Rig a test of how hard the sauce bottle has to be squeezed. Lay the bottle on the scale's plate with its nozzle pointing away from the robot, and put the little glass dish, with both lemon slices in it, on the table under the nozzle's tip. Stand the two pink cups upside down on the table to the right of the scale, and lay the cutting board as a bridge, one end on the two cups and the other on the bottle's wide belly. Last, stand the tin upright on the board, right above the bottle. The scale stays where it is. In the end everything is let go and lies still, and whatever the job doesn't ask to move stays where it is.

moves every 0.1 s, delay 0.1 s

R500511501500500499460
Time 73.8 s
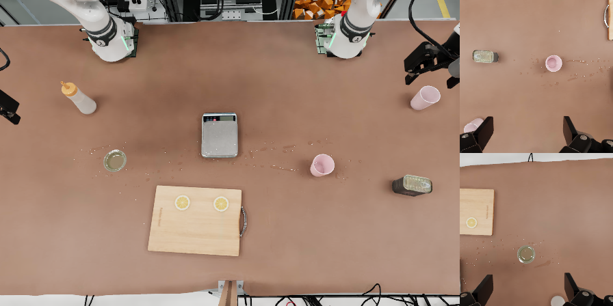C572 R362647313502599484400502500085e358599441 L601638332500600497401500512084e618598447

R500522503501500499460
R500545505502499497460
R500562508502499496468
R501578511503499494484
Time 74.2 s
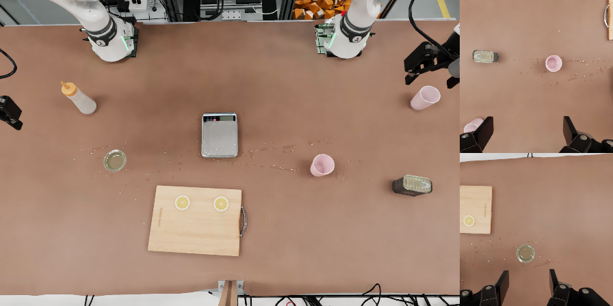C572 R361656313502599486400502500044e358599441 L601638332500600497401500512084e618598447

R502586514503499492492
R502589517503498491500
R502589517502498491500
R502588515502499491500
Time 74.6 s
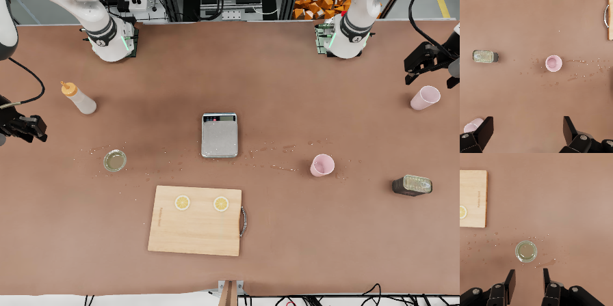C572 R361684317508599491400508499035e358599440 L601638332500600497401500512084e618598447

R502588514503499492500
R502588512503499492500
R501588511503499492500
R501589509503499492500
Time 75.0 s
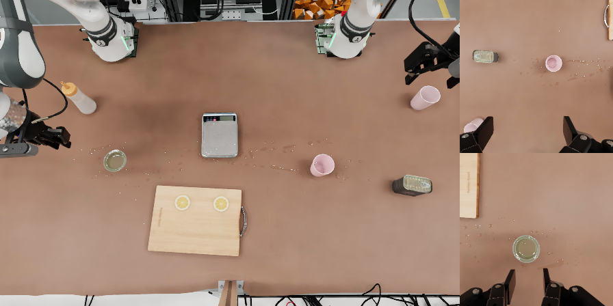C572 R362708321514599495401514498035e358601436 L601638332500600497401500512084e618598447

R500589509503500492500
R500584507502500492500
R500579506502500493500
R501560504501500494500
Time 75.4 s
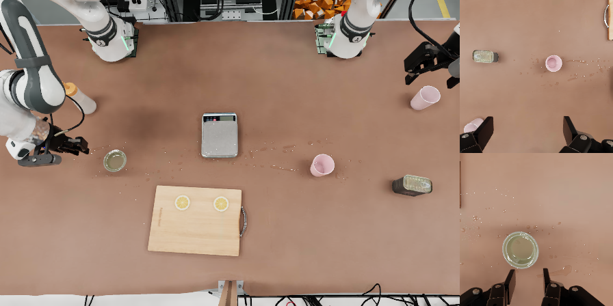C572 R361735325520598499402520497035e357605424 L601638332500600497401500512084e618598447

R502544501501500495500
R504522498499500496500
R504507496498500497500
R504497494498501497500
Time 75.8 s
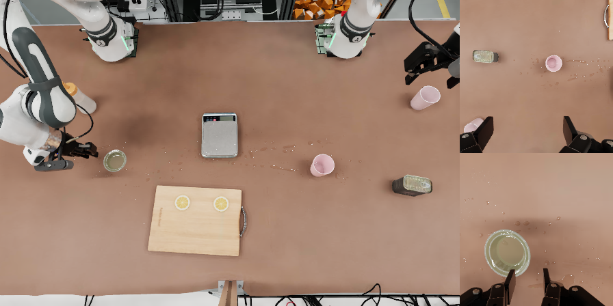C572 R361750327523597502403523497035e356610416 L601638332500600497401500512084e618598447

R504494494498501497500
R503494494498501497500
R503494494498501497500
R502494495
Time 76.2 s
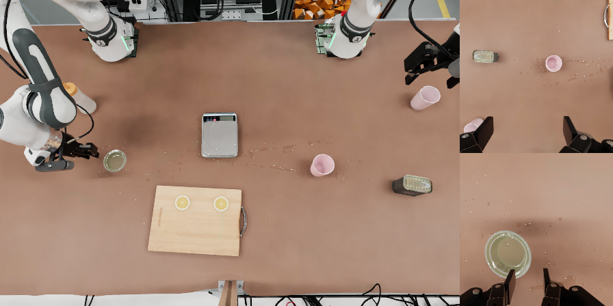C572 R362750327524597501403524497035e356610415 L601638332500600497401500512084e618598447

R501495497
R501497499
R501498500
R501498501
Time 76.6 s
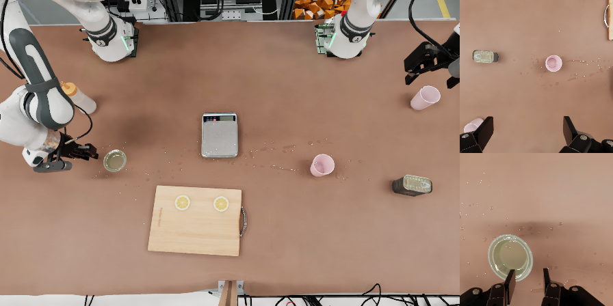C572 R362749325525597500403525497035e356610415 L601638332500600497401500512084e618598447

R501499502
R501499502
R500499502
R500499502
R500499502
R500499502
R500500502
R500500502
R500500502
R503510504
R506520505
R510534505
R511546502
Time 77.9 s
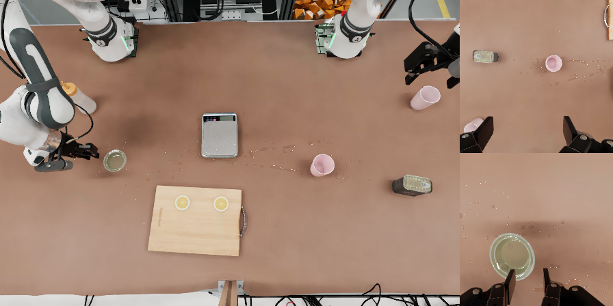C572 R363750327526596501404526498035e356611414 L601638332500600497401500512084e618598447

R510548499
R508546496
R505538494
R504531493
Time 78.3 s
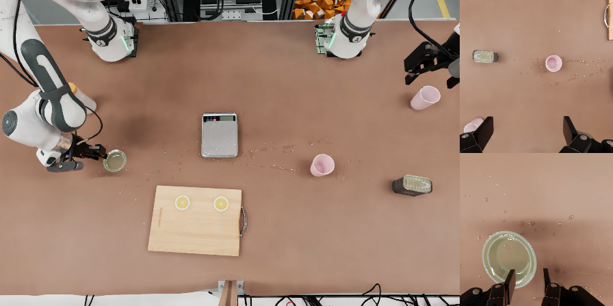C572 R366761329526597501403526498035e356614410 L601638332500600497401500512084e618598447

R503521491
R502515490
R502511489
R501510489
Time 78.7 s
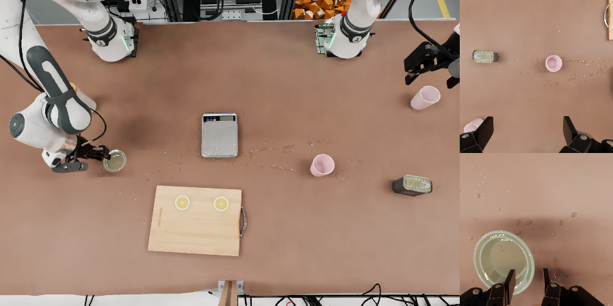C572 R366764329526597501403526498035e356615408 L601638332500600497401500512084e618598447

R501510489
R501510491
R501509493500500501465
R501506496500500500465
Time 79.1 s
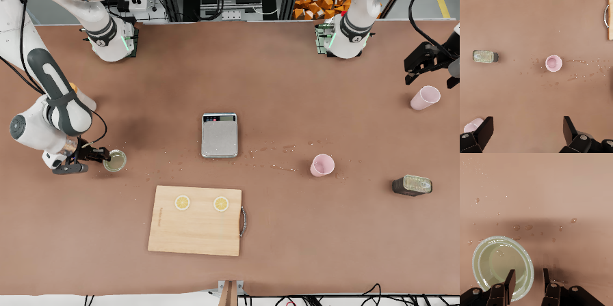C572 R366765327526597500403526497035e356616407 L601638332500600497401500512084e618598447

R501503498500500500466
R500499500500500500483
R499500503500500501487
R499500504501500501487
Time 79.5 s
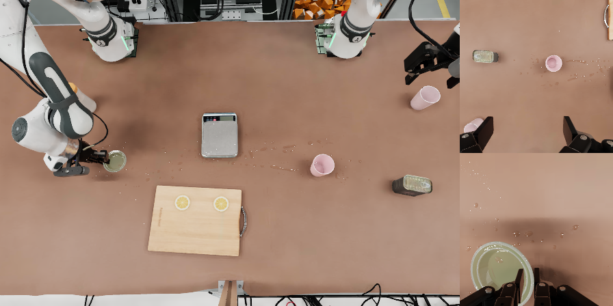C572 R367766326526597500403526497014e356618405 L601638332500600497401500512084e618598447

R499500504501500501487
R499500504
R499500504
R499500504
R499500504
R499500504
R499500504
R499491504
R499482504
R511471502
R523460501
R549461499
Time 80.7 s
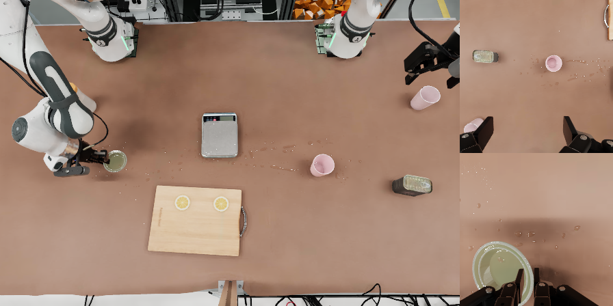C572 R369764325526597500403526497014e359617407 L601638332500600497401500512084e618598447

R569466497
R583474496
R588481495
R587485493
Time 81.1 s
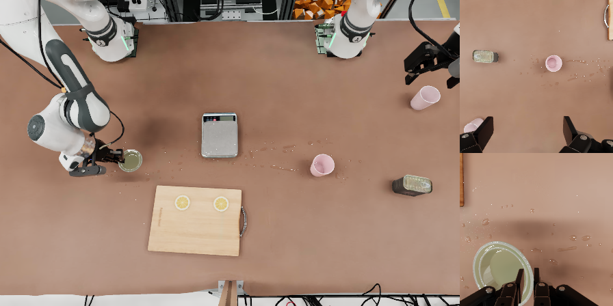C572 R389758324527596500404527497013e364615409 L601638332500600497401500512084e618598447

R583487489
R582491486
R582494483
R583496481
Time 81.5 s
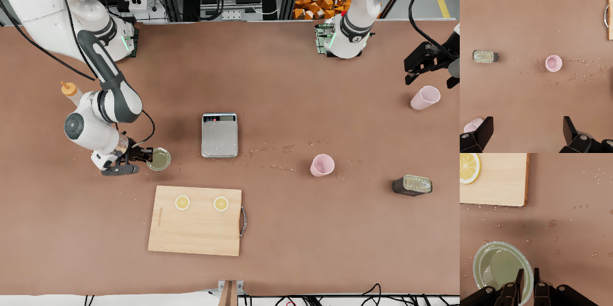C572 R421754324527596501404527497013e375617409 L601638332500600497401500512084e618598447

R584497480
R585496480
R586495480
R583496480
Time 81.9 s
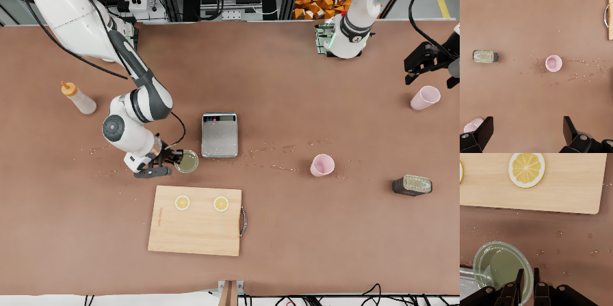C572 R448753321527596501404527497013e385623406 L601638332500600497401500512084e618598447

R579496479
R559508480
R541519481
R518527482
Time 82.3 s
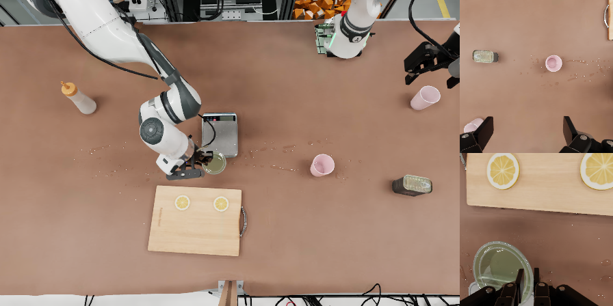C572 R469753320527596501404527497013e393631404 L601638332500600497401500512084e618598447

R504529484499501503490
R497518485499501503490
R496506486498501502490
R496497489
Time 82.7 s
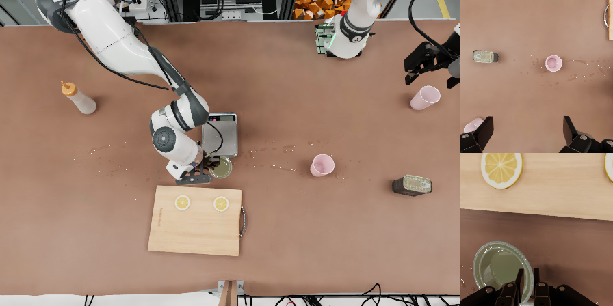C572 R473764319527596502404527497013e397639400 L601638332500600497401500512084e618598447

R497492490
R497491490
R496491490
R496493492
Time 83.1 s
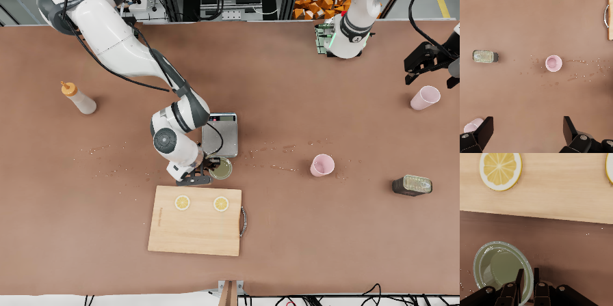C572 R473763318526596501404526496013e397640400 L601638332500600497401500512084e618598447

R496495495
R496497499
R498498501
R499499503
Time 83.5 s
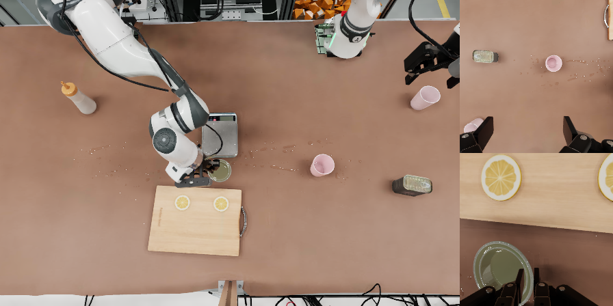C572 R472762315525597499403525497013e397640400 L601638332500600497401500512084e618598447

R501499504
R501499504
R501499503
R500498502
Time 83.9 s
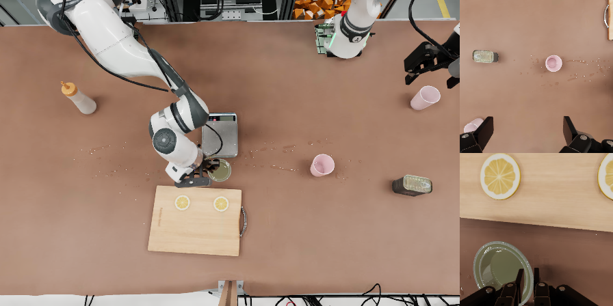C572 R472762316525597500403525497013e396640399 L601638332500600497401500512084e618598447

R499499501
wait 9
R500505501
R500509500
R500513500
R501516500
R501519499
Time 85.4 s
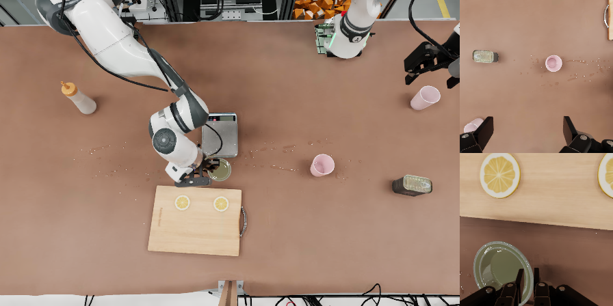C572 R472762316525597501403525497013e396640399 L601638332500600497401500512084e618598447

R502521498
R502518496
R503515495
R504511494498500499518
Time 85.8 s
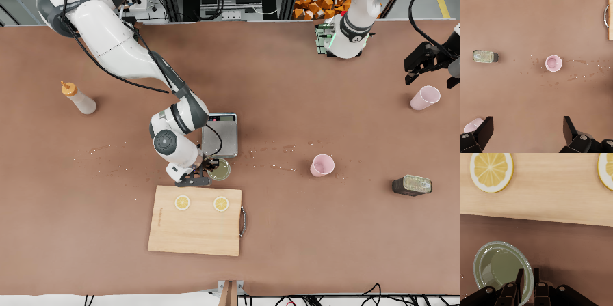C572 R471765317524597502403524498013e397641399 L601638332500600497401500512084e618598447

R504510493498500499518
R504510493498500499518
R504510493498500499507
R504510494
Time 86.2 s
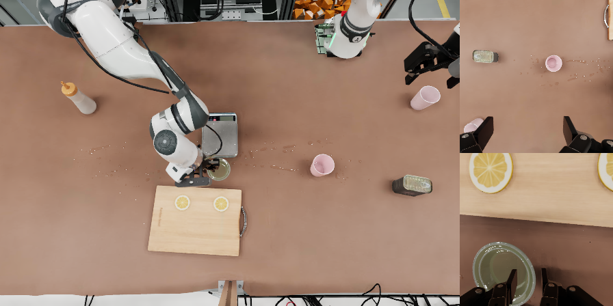C572 R471766317525597501403525498031e397641399 L601638332500600497401500512084e618598447

R504507495
R504504496
R502503497
R501503498
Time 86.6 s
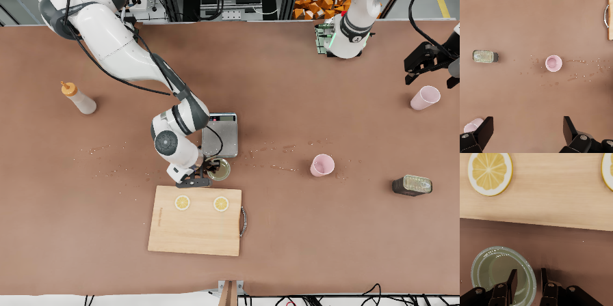C572 R472767316525597500403525498031e397642398 L601638332500600497401500512084e618598447

R500503499
R500503500
R499503501
R499503501
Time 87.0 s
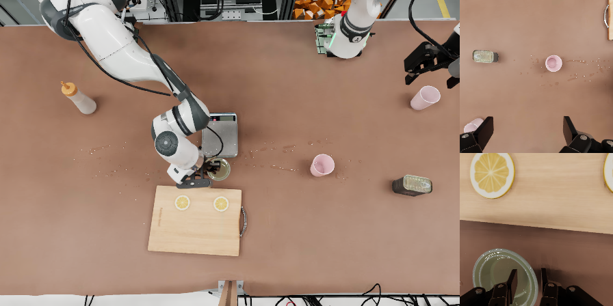C572 R472767315525597500403525497031e397643398 L601638332500600497401500512084e618598447

R497494501
R494486501
R491473501
R488460501
R491451493496496501540
R494444487491491502540
R502453477484485503540
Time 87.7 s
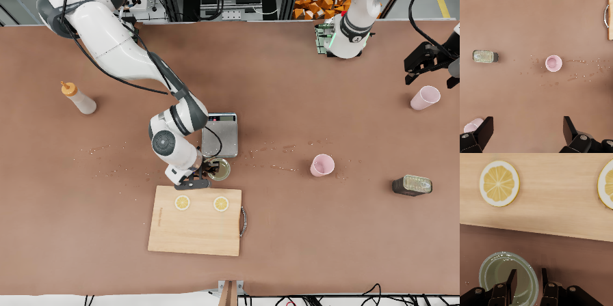C572 R472760311526597496404525493045e396641399 L601638332500600497401500512084e618598447

R509466469479481504532
R514478462476479506519
R519486459474478507507
R521491458476479508500
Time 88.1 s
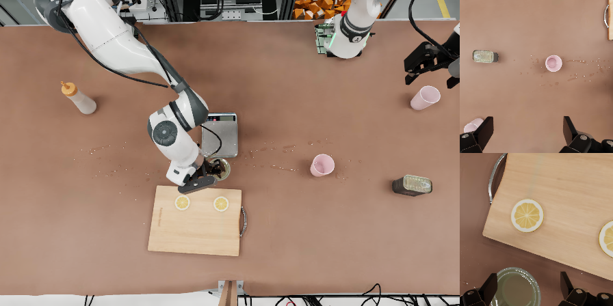C572 R474753303525595483406519471077e397639400 L601638332500600497401500512084e618598447

R522493458477481508500
R517493464482485507500
R513491470485489505500
R508490480491494503500
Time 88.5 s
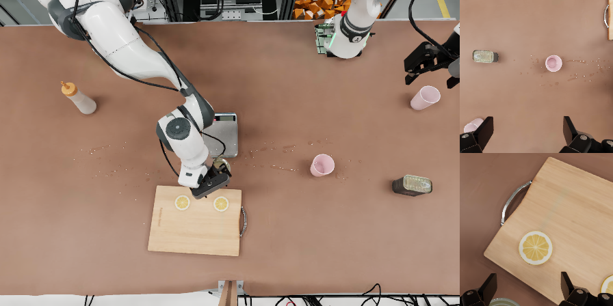C572 R480753292523591466413503450078e401646399 L601638332500600497401500512084e618598447

R504488487494497502500
R502487492496499501500
R501486495497500501500
R501487496
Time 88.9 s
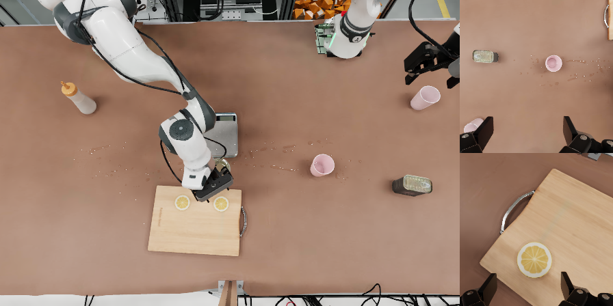C572 R481754290523590464415501448078e402648399 L601638332500600497401500512084e618598447

R501488497
R501489498
R500492500
R498495502
